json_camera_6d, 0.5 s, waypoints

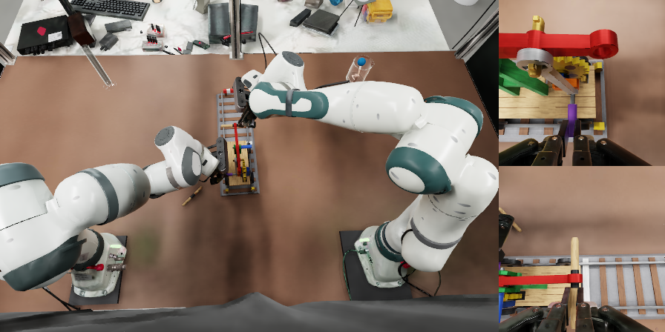R -29 -163 1073, -43 40 81, -8 -91 41, 9. L -99 31 1090, 40 34 85, 9 91 -40, 10. Camera 1117, 2 -41 -91
{"right": {"position": [-0.029, -0.163, 1.073], "rotation": [-0.897, -0.112, -0.427, -0.080, -0.910, 0.406], "gripper": 0.009}, "left": {"position": [-0.099, 0.031, 1.090], "rotation": [0.911, -0.238, -0.336, 0.088, 0.910, -0.404], "gripper": 0.010}}

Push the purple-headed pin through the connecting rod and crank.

{"right": {"position": [-0.028, -0.163, 1.072], "rotation": [-0.895, -0.126, -0.428, -0.071, -0.907, 0.415], "gripper": 0.000}, "left": {"position": [-0.089, 0.030, 1.091], "rotation": [0.912, -0.238, -0.335, 0.089, 0.910, -0.405], "gripper": 0.000}}
